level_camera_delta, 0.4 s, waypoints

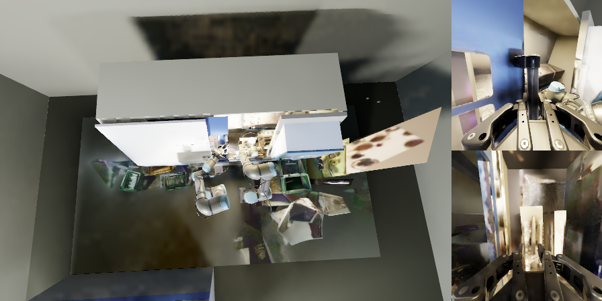R 275 2052 384, 0 100 2, -4 -2 100, 36. L 18 1673 325, 61 27 75, 79 -22 -57, 28. Camera 2226, 0 99 16, 100 0 0

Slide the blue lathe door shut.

R550451423517500500501 L500500500500500500499
